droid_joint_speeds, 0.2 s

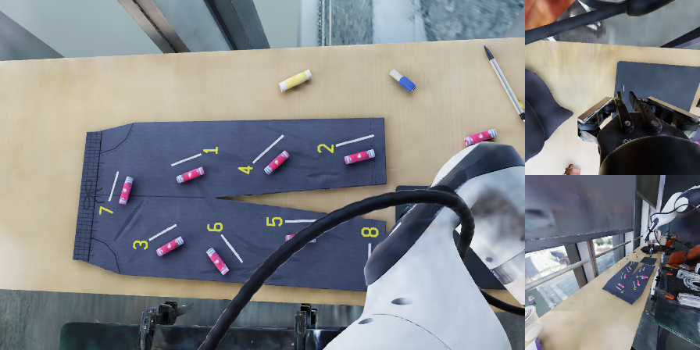R joints -20 50 -24 -90 20 133 -56, 503 -451 35, -9 -1 -100, -8 100 0, 20. Camera 454 -191 850, 17 18 -97, 5 -98 -17

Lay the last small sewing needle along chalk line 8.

[0.00, -0.01, -0.01, -0.01, 0.00, 0.00, -0.01, 0.76]
